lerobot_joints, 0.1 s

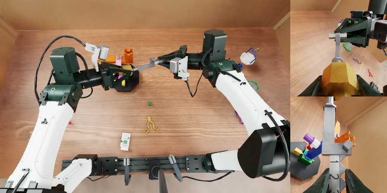R joints 10 94 70 -12 -64 -84, 377 -38 267, 21 94 -26, 67 6 74, 18. L joints -3 75 59 -22 62 -5, 320 92 298, 35 -89 -28, -66 -45 60, 36. Camera 61 25 785, 32 0 -95, -2 -100 -1
{"right_j1.pos": 9.8, "right_j2.pos": 94.3, "right_j3.pos": 69.8, "right_j4.pos": -12.4, "right_j5.pos": -64.4, "right_j6.pos": -84.2, "right_grip.pos": 19, "left_j1.pos": -2.7, "left_j2.pos": 74.5, "left_j3.pos": 59.3, "left_j4.pos": -21.7, "left_j5.pos": 61.9, "left_j6.pos": -5.3, "left_grip.pos": 38}

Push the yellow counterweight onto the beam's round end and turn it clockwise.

{"right_j1.pos": 9.8, "right_j2.pos": 94.3, "right_j3.pos": 69.8, "right_j4.pos": -12.4, "right_j5.pos": -64.4, "right_j6.pos": -84.2, "right_grip.pos": 5, "left_j1.pos": -2.7, "left_j2.pos": 74.2, "left_j3.pos": 57.3, "left_j4.pos": -18.5, "left_j5.pos": 62.2, "left_j6.pos": -7.2, "left_grip.pos": 25}
